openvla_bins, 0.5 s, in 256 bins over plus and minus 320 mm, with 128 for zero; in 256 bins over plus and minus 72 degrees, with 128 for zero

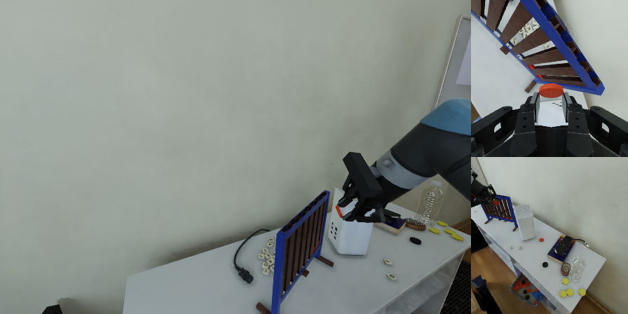R 286 134 479, -16 66 73, 0 -74 67, 29. Camera 503, 0 -96 -28

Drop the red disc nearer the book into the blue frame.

109 122 119 108 150 190 1
